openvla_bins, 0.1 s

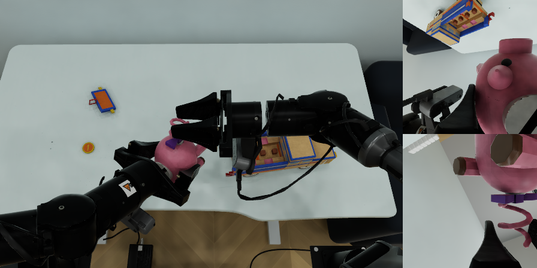R -31 -19 498, -100 2 10, -6 66 -75, 42. L -46 46 558, 53 -29 80, -81 -47 36, 76. Camera 854, 1 -40 -92

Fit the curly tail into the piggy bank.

140 126 127 128 129 131 110 128 128 128 128 129 129 88
